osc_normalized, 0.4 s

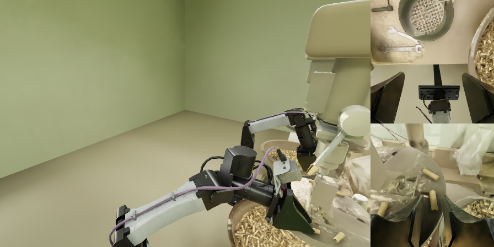R 273 -143 441, 98 19 -8, 19 -98 0, 28. L 271 362 320, 48 -1 -88, 1 -100 2, 87. Camera 215 -546 799, -55 75 -36, 80 59 0

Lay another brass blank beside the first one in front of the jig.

[0.004, 0.001, -0.008, 0.000, 0.000, 0.000, 0.33, 0.000, 0.000, 0.000, 0.000, 0.000, 0.000, -1.00]
